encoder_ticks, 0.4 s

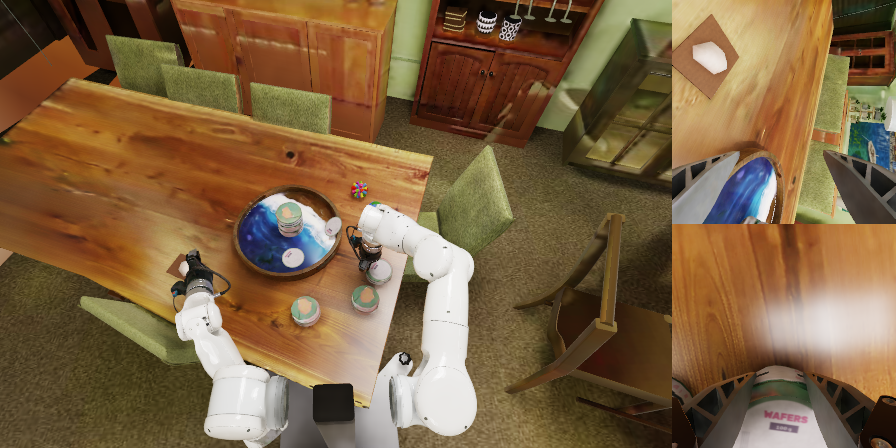R joints 12 -78 -53 -61 86 41 36, 522 -107 30, 3 5 -100, 88 -47 0, 38. L joints -87 91 53 -127 -101 15 59, 464 451 197, 85 31 -43, 40 15 90, 68. Camera -117 -8 1259, 56 1 -83, -1 -100 -2
2186,1161,1441,1350,3024,2518,2456,38,1060,3089,2646,600,899,2213,2720,68

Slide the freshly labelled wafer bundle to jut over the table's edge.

2241,1251,1415,1227,3012,2494,2418,40,1060,3089,2646,600,899,2213,2720,69
